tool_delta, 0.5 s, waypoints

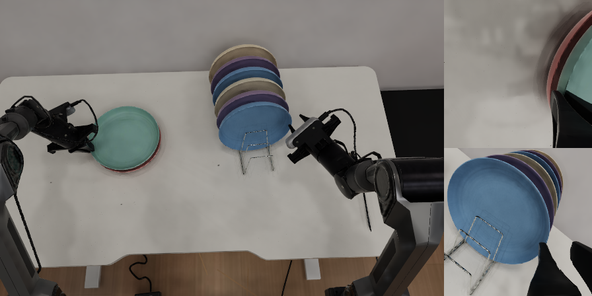R 183 820 429, -37 45 81, 73 -41 55, 30. L -377 944 423, 32 94 6, 90 -33 28, 3. Camera 994, -1 91 41, 100 1 0

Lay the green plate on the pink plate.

R500500500499499500501 L498500507499499498497
